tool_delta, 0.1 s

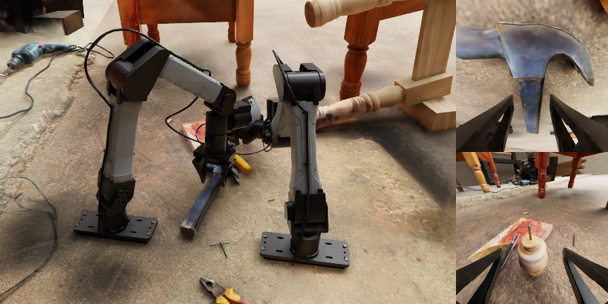R 9 632 1065, -76 23 61, 63 6 77, 93. L -47 663 830, -7 98 -20, 95 0 -32, 57. Camera 697, -1 57 82, 100 1 0

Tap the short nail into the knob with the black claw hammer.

R548497483500502498501 L490500459500500500501
